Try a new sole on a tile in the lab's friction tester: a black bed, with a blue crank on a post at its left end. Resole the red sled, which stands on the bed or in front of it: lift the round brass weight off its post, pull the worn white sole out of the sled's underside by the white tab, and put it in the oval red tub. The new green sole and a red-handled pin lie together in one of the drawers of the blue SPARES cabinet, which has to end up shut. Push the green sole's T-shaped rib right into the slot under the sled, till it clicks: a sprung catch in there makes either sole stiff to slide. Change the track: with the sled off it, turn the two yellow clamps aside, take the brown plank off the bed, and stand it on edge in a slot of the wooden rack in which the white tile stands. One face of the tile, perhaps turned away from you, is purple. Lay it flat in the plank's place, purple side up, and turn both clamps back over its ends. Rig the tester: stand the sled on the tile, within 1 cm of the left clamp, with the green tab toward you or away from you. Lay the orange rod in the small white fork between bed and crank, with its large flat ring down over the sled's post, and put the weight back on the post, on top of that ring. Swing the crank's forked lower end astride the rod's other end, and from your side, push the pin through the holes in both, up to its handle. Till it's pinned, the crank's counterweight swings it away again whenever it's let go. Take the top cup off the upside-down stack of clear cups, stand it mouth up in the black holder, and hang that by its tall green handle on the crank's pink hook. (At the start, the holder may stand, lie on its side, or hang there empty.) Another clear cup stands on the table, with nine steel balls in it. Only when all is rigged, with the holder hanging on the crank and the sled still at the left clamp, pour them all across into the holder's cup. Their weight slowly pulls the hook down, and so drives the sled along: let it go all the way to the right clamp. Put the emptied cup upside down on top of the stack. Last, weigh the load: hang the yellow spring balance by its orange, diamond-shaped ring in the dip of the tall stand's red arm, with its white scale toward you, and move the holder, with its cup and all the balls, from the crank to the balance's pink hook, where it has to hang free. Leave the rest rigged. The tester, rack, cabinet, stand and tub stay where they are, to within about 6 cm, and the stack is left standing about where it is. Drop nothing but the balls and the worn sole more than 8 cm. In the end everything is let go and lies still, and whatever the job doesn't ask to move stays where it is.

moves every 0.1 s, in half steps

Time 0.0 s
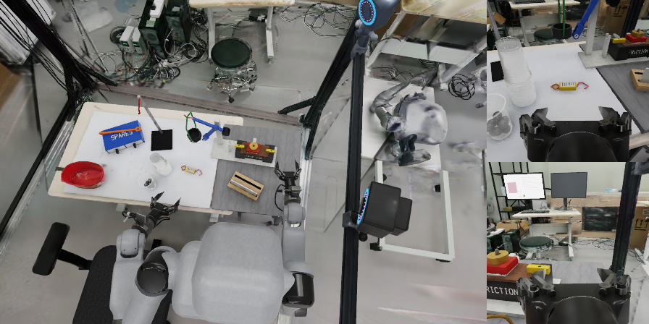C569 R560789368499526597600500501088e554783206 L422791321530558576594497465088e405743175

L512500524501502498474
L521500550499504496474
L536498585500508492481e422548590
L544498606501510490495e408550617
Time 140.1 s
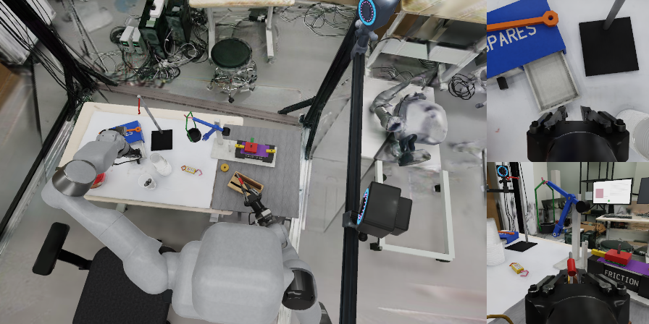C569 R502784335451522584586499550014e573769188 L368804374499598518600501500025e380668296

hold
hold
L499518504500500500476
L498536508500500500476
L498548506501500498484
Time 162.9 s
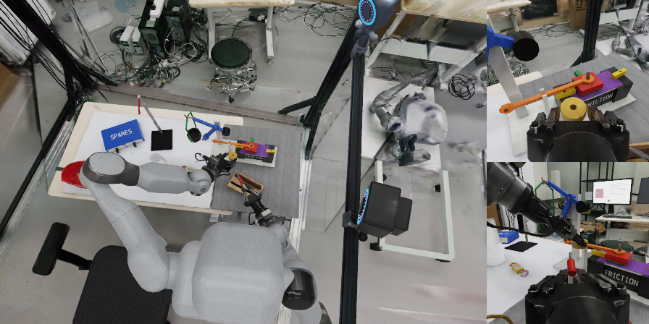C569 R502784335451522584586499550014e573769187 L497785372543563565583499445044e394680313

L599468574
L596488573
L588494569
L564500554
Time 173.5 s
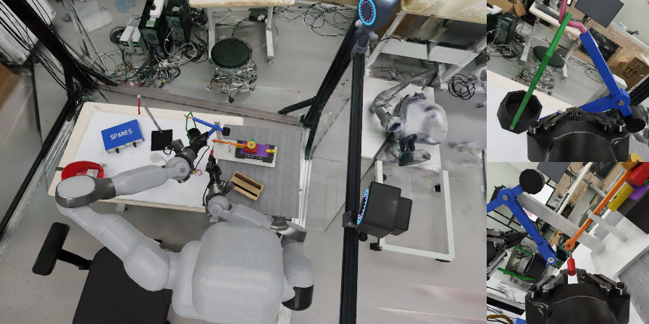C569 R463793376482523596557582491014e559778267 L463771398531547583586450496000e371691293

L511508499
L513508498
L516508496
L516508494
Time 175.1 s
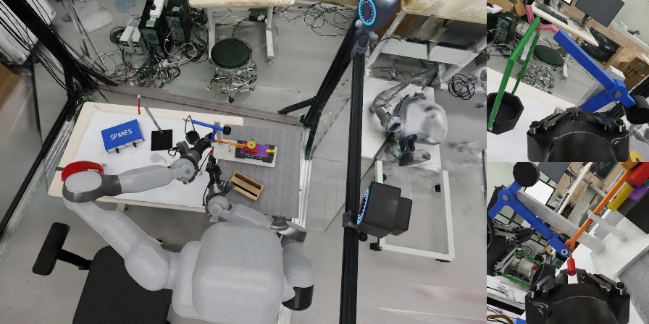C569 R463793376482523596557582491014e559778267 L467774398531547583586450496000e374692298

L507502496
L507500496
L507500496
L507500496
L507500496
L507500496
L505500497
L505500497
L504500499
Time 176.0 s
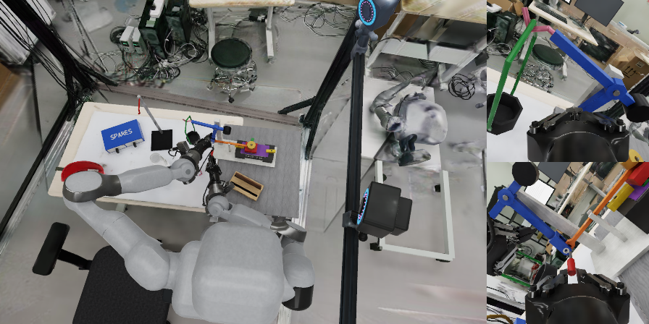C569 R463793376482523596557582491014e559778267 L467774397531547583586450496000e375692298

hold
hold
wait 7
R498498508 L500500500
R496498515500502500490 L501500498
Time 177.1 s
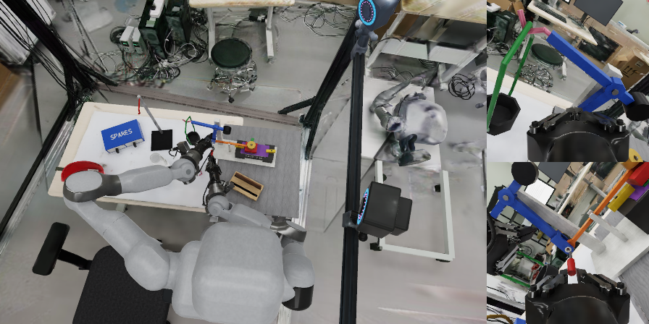C569 R463793377482523596557581492014e559778267 L468774397532547583586450495000e375692298

R496498513e481508493 L501500498
R498500506e487508488
R502504501
hold
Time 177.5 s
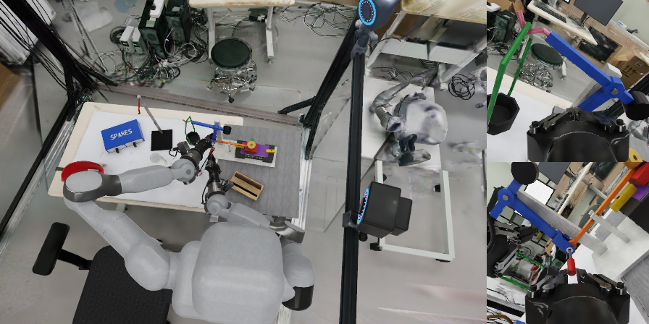C569 R462793378483523596557581491014e557778266 L468774397532547582586450495000e375692298

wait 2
R500502508
R501502517
R502502521
R504498524e489504495
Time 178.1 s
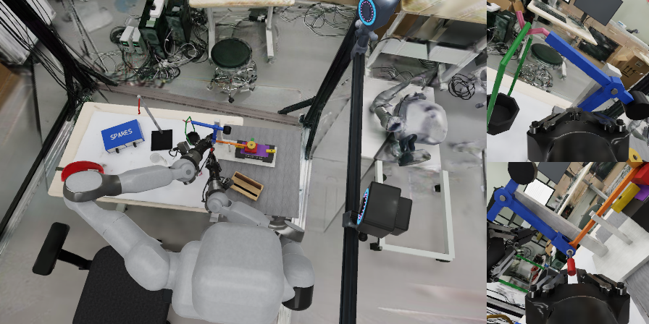C569 R463793381483523596557581491014e556778267 L468774397532547583586450495000e375692298

R504500524e487504494
R505502524
R505502526
R505502526
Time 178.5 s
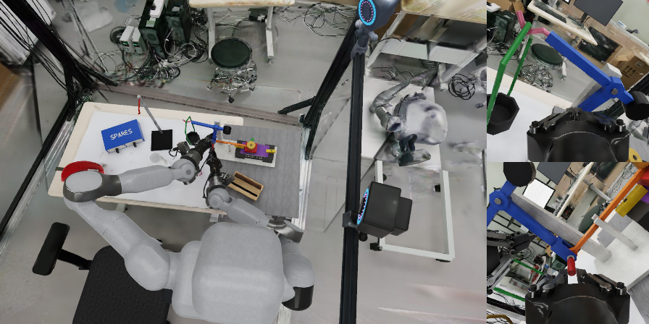C569 R464793386483522596557582491014e555778267 L468774397532547583586450495000e375692298

R504502516
R502502507
R501502502
R501502502
R503502503
R503502503
R501502502
R501502502
R503502503
R503502503
R503502503
R503502503
R503502503
R503502505
R504502507
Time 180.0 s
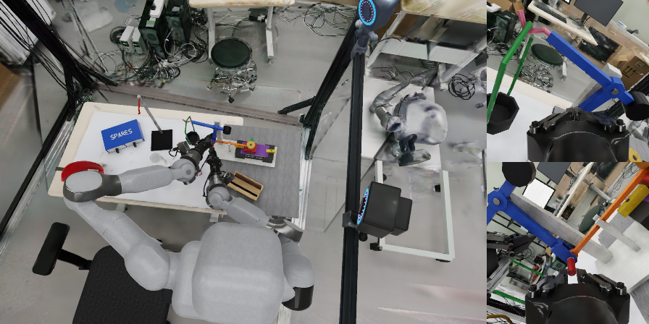C569 R463793387482522596557582491014e554778268 L468774397531547583586450496000e375692298

R504502507
R505502505
R507502506
R507502506
R507502506
R507502506
R507502506
R507502506
R507502506
R507502506
R507502506
R507502506
R507502506
R503502503500500500522
R500500500500500500521
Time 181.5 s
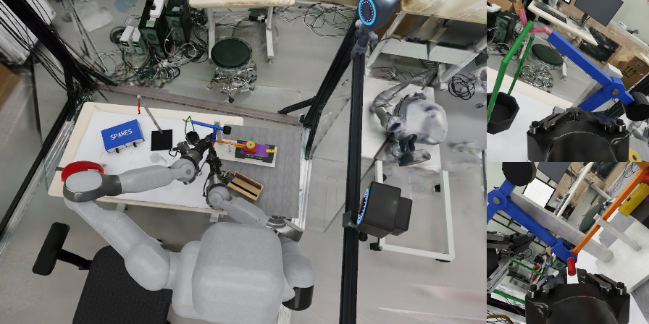C569 R463793387482523596557582492023e554778268 L468774397531547583586450496000e374692297

R498498479500500500518 L491494487
R491494458500500500505 L480486476
R488494449 L471478469
R489492451 L465474471
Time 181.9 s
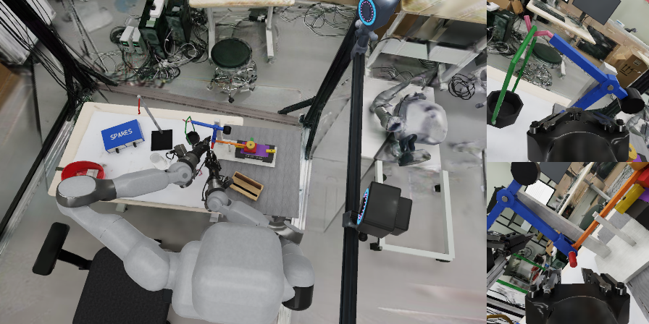C569 R462792381482523596557581491033e555779266 L466772391533547582586450494000e371691293

R494496469 L465476471
R496500486e493508481 L466480474
Re494506486 L477488487
L485494500
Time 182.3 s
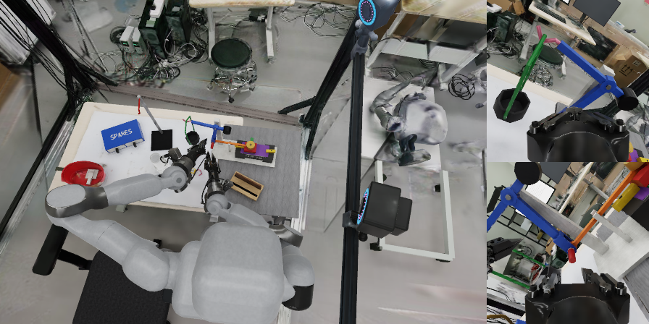C569 R462792378482523596557581491033e555780263 L462769386533547582586449495000e366691286

L490498505
L490498505
L490498505
L490498505
L490498505
L490498505
L490498505
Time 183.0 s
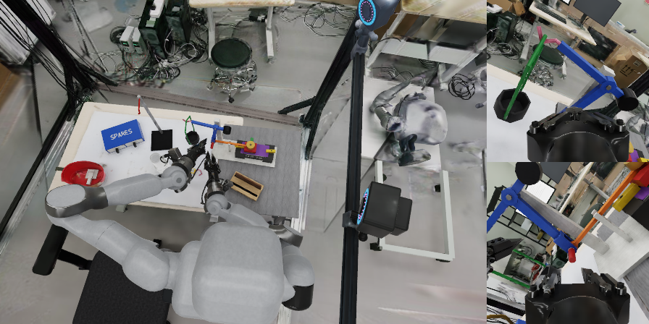C569 R462792378482523596557582491033e555780263 L462769387532547582586450495000e366691286

L493498504
L495500503
L495500503
L495500503
L495500503
L497500503
L497500503
L497500503
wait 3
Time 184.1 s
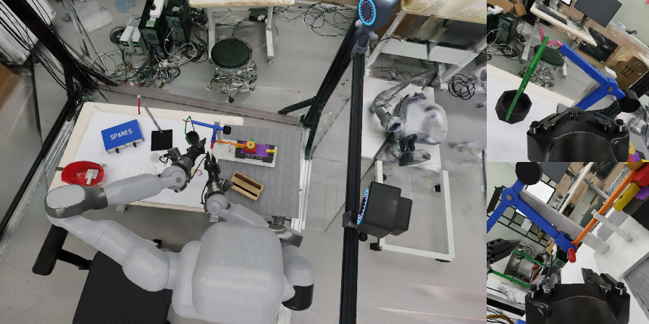C569 R462792378482523596557582491033e555780263 L461769387532547582586450495000e366691286

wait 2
R503492503502500499500e501502496
R514474508511498497500e507506481
R530450513521494493500e517510463
R551434512528492489500e527514443
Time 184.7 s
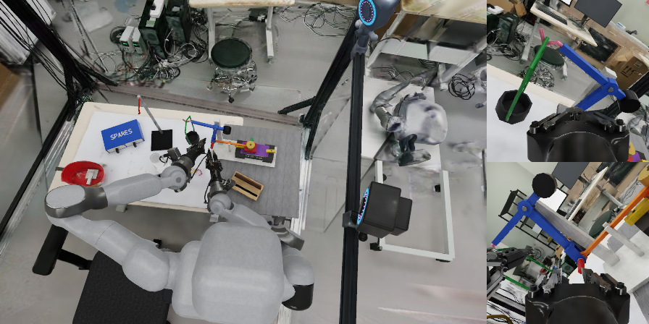C569 R465784379479512597560580503033e557782257 L461769387532547582586450495000e366691286

R564424508534488483500e531514428
R573426498537486473500e535512414
R584438484535486464500e539508407
R584460470531484457500e541502401
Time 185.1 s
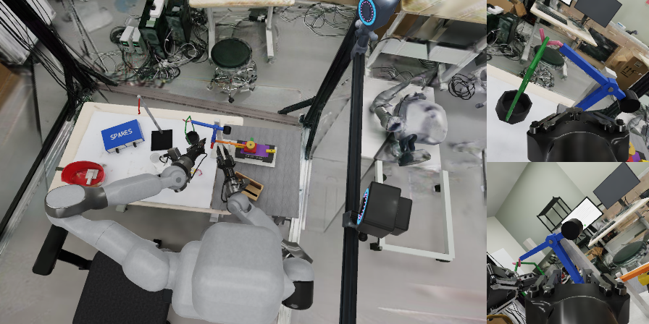C569 R478769377468492594574560530033e564784240 L461769387532547582586450495000e366691286

R582486459525482449500e541496399
R583516451517482442500e539488399
R584540445508482442500e538482405
R583558443499484444500e536478412
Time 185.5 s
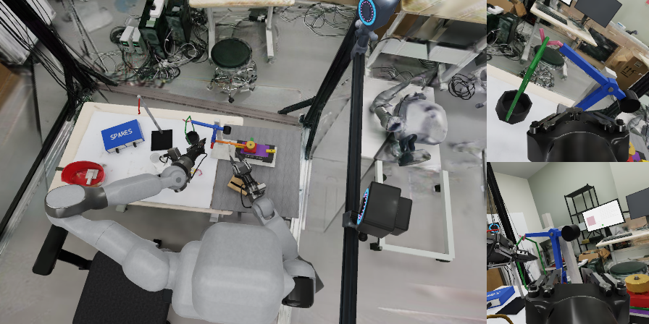C569 R493774367452499588585522547033e572782221 L461769387532547582586450495000e366691286

R581566444494488448500e532476426
R571560450491490458500e526478439
R557550460490492468500e521482456
R538530477495496480500e512488474
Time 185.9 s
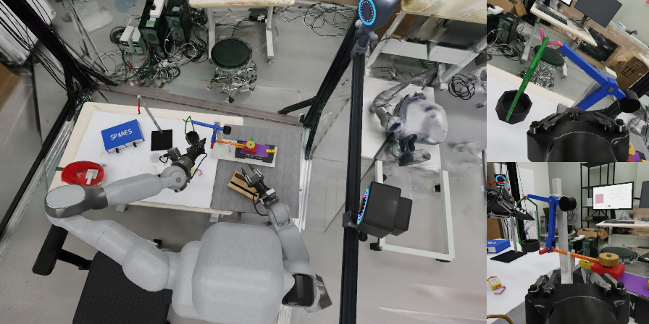C569 R505786358448518583585501553033e576778210 L461769387532547582586450495000e366691286

R517510490498500493500e505494489
R505502497
hold
hold
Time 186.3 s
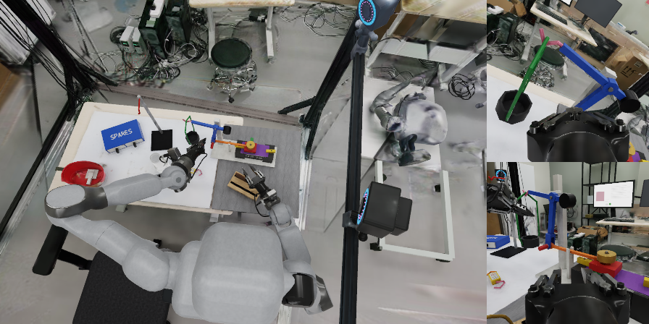C569 R506786357448519583585500553033e577777209 L461769387532547582586450495000e366692285

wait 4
Le493524490
Le483552479
L496502499e481566472
L497502497e484570470
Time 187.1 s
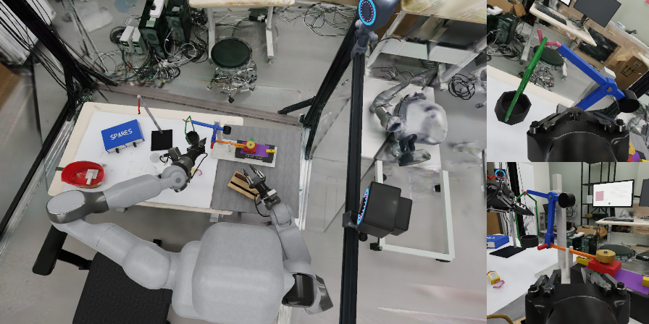C569 R507786357448519583585500553033e577777209 L461768387532547582587450495000e364700282

Le488570469
Le492572471
Le496572472
L497502497e500570471
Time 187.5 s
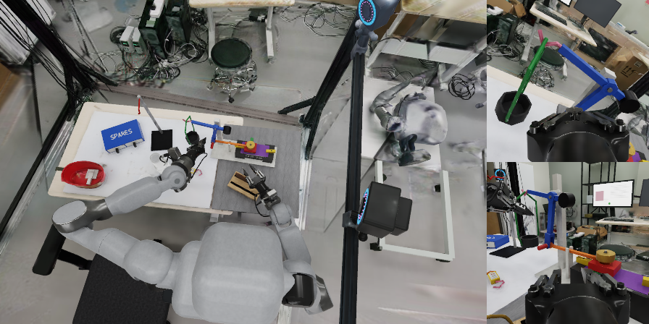C569 R507786357448519583585500553033e577777209 L461768387531547583587450495000e362714276

L499502498e504570472
L502502499e507572475
L502502499e512572474
L499502498e514570473
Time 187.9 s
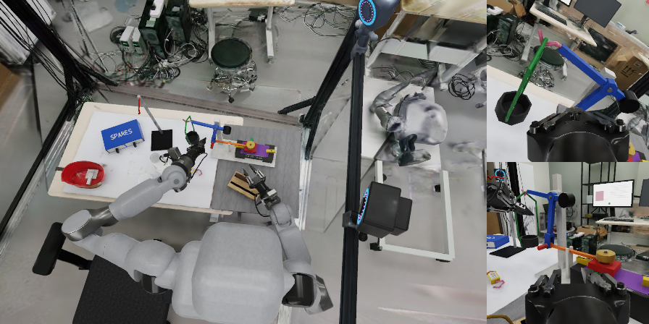C569 R507786357448519583585500553033e577777209 L461768387532547583587450495000e364728271

L499502498e518570474
Le522568475
Le526568476
Le527566477
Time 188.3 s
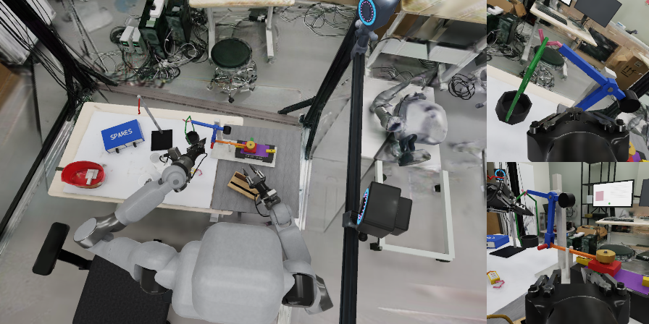C569 R507786357448519583585500553033e577777209 L461768387532547582587450495000e368741266

Le531564478
Le535564479
Le539562480
Le541560481
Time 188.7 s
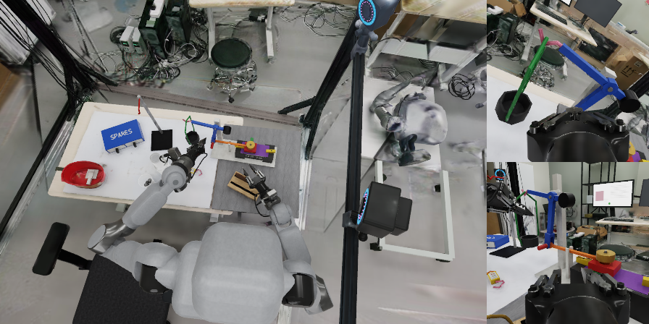C569 R507786357448519583585500553033e577777209 L461769387532547582587450495000e375754261

Le545558482
Le540548484
hold
hold
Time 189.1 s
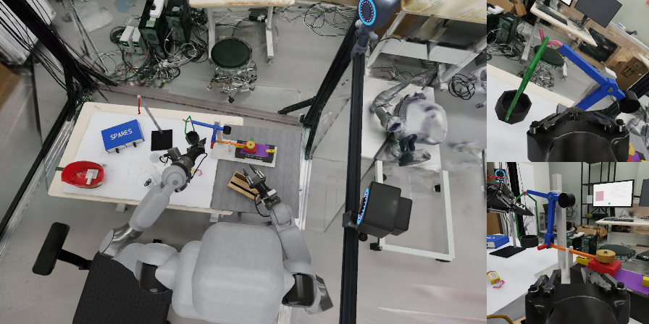C569 R507786357448519583585500553033e577777209 L461768387532547583586449496000e381761258

hold
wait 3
L478494483506490502540
L453486468512480501540
L429482442517470499540
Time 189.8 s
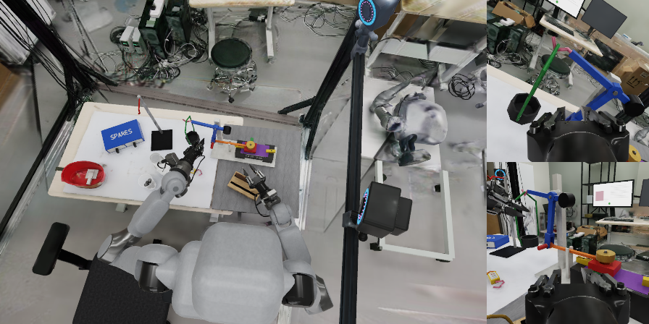C569 R507786357448519583585500553033e577777209 L453766384522541588587450502033e380761250

L410478430521462498540
L403490418526464505533
L401500416528464512521
L406526415527470522508
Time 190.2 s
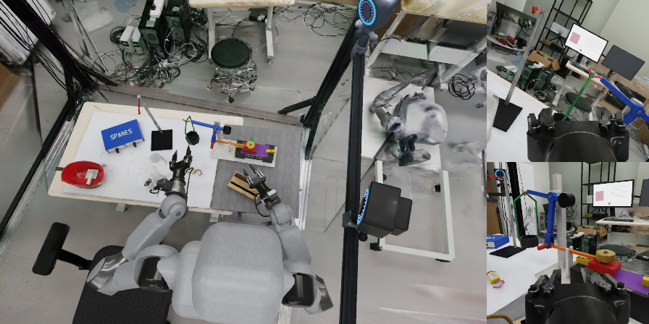C569 R507786357448519583585500553033e577777209 L432762369495521598587454515071e377757228

L410544416526474532500
L413572419523478544500
L414590423521480552500
L416596430518482553500
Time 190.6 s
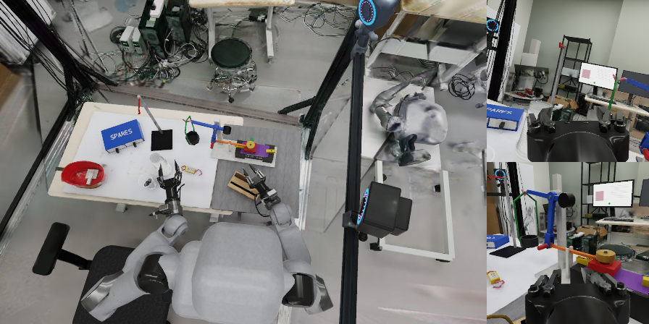C569 R507786357448519583585500553034e577777209 L415770354477494597596480521072e379753211

L417596433516482552500
L435568471510488536500
L454544510503492520500
L477506521504496509500e512518510
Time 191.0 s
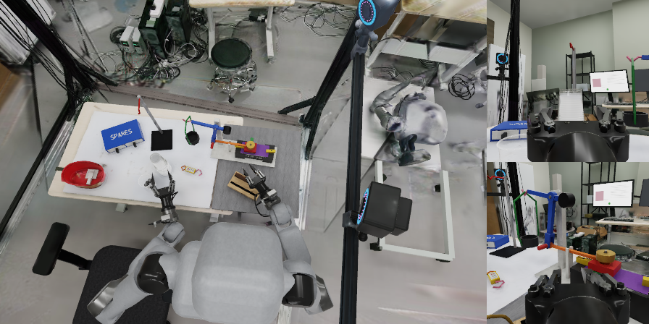C569 R507786357448519583585500553034e577777209 L404781350472482594596500528072e383756207

L493500510e510512501
hold
hold
hold
L494500521
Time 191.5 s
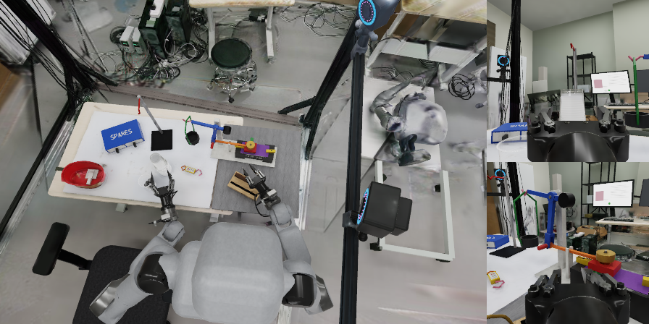C569 R507786357448519583585500553034e577777209 L403781351472481594596500529072e385757208

L487500538
L483498551502502501500
L482500555
L484500549e509522527
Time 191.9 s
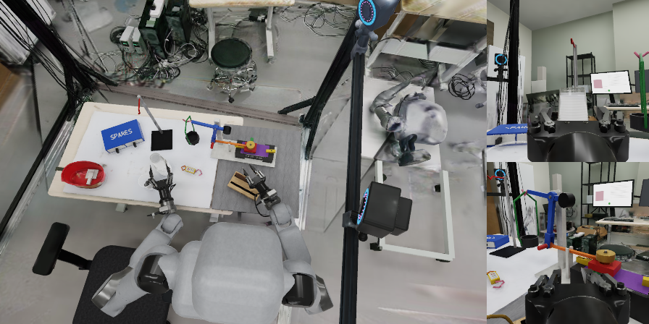C569 R507786357448519583585500553034e577777209 L400782360473481594596500528072e384760213

L488500542e513522520
L490500522
L495498509
hold
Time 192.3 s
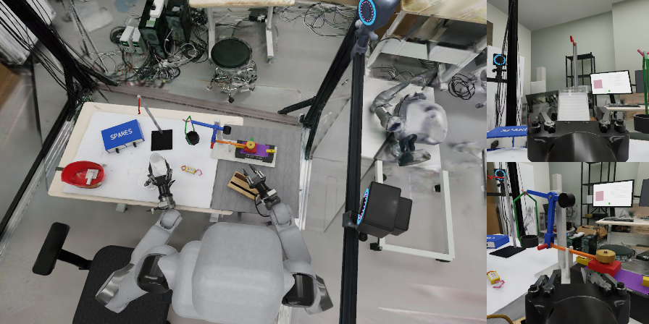C569 R507786357448519583585500553034e577777209 L399782364473481594596500528072e386762216

hold
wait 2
L500502500500500500460
L500502500500500500460
L500500500500500500460
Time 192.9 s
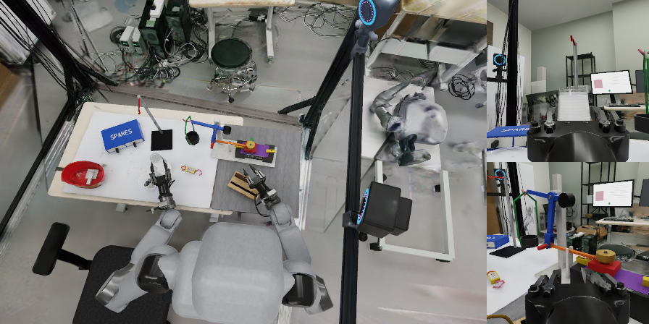C569 R507786357448519583585500553034e577777209 L399782364473481594596500528053e386762216

L500500500500500500460
L500500500500500500460
L502500501500500500460
L502484501
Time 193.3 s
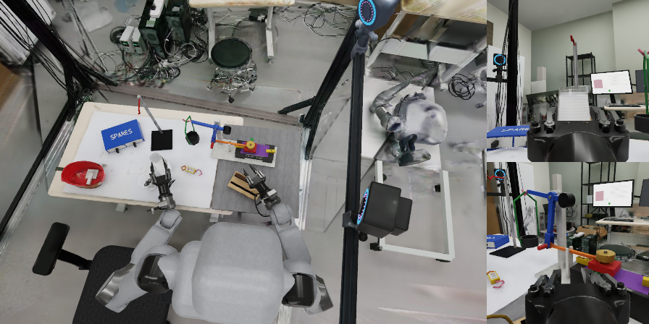C569 R507786357448519583585500553034e577777209 L399782364472481594596500528053e385762216

L500468500
L501438498
L501420498
L502402499
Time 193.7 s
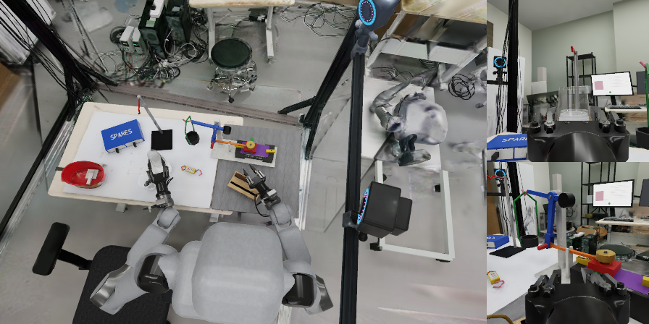C569 R507786357448519583585500553034e577777209 L399771365472482594596500529053e382758215

L502396499
L505412497
L505432497
L502466499
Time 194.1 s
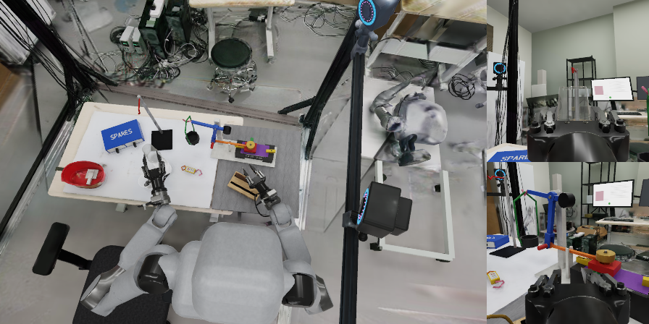C569 R507786357448519583585500553034e577777209 L399756365472481594596500528053e378753214

L501484498
hold
hold
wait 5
L507490512496498513490
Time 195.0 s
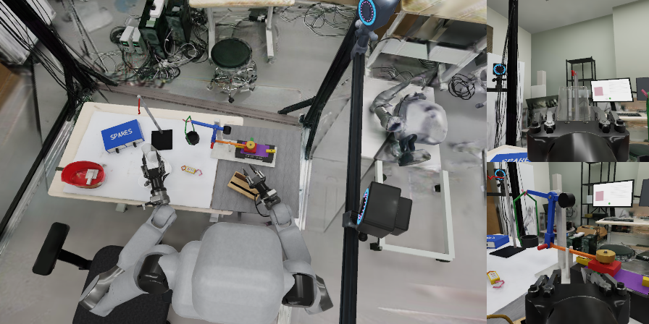C569 R507786357448519583585500553034e577777209 L399755365472481594596502529053e377752215

L511482526492496529490
L521468543487496544490
L524462553484496556490
L527454558483494560490
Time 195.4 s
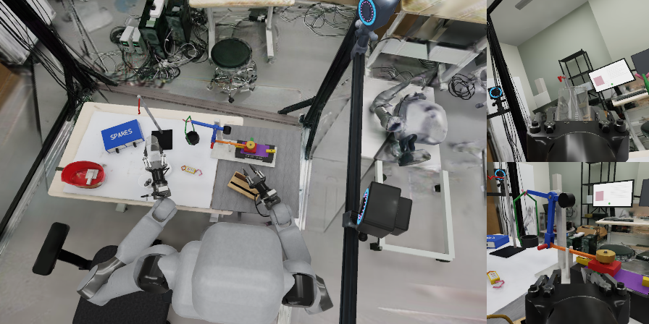C569 R507786357448519583585500553034e577777209 L402751373475483595588538530053e373751225

L527454560482494562490
L527456558488498563490
L526460555490502564490
L521478552494504565490
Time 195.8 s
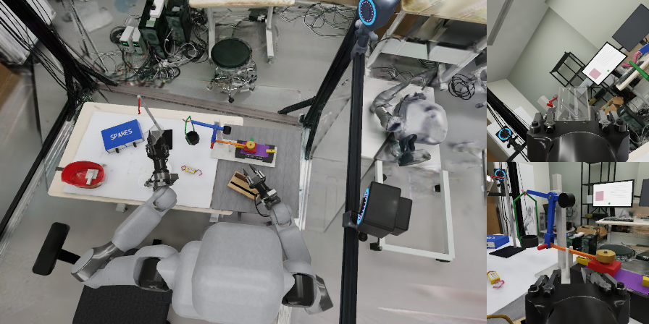C569 R507786357448519583585500553034e577777209 L408743384482482597561575526053e367745238

L517480549500510565490
L513496543503516563490e462426545
L507500540507520562490
L505510533510524561490
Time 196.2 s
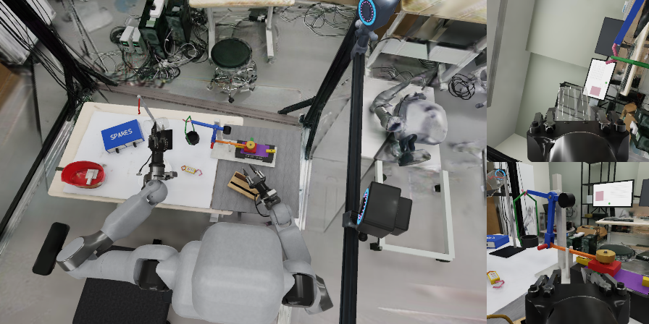C569 R507786357448519583585500553034e577777209 L412741391505473596526593525053e360733247

L500516529512526560490
L495520524513530556490
L491522523514530552490
L486518519513524541490
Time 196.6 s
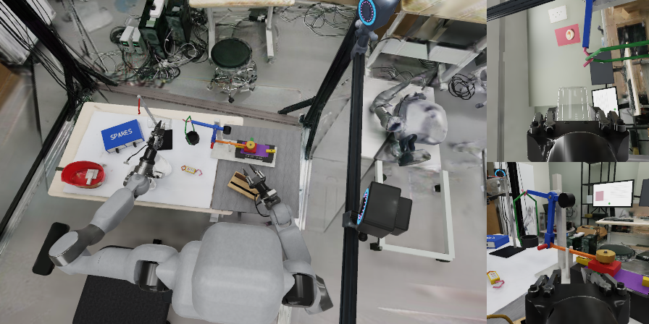C569 R507786357448519583585500553034e577777209 L414744395537471588496595532053e358726251

L485514516510518532490
L490516514512524532490
L494518513514530539490
L488524519518530545490
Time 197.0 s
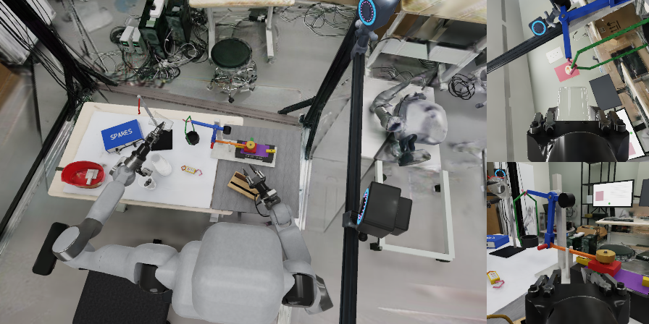C569 R507786357448519583585500553034e577777209 L416748395562477575479588544053e360728256

L490522520522532548490
L491528523521530550490
L493526525523528550490
L502528523525526551490
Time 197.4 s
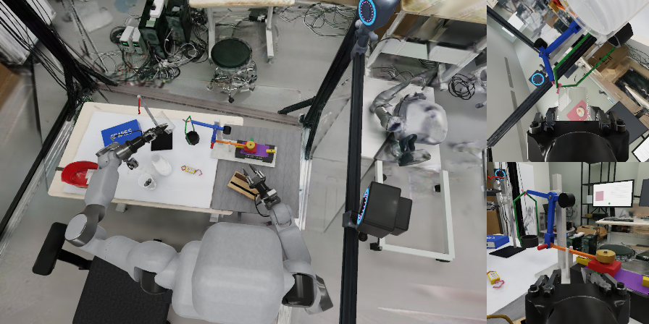C569 R507786357448519583585500553034e577777209 L417755397584494554463568563053e365732269

L505530524527524551490
L513538520533520551490
L517540520536518550490
L525552513536514550490
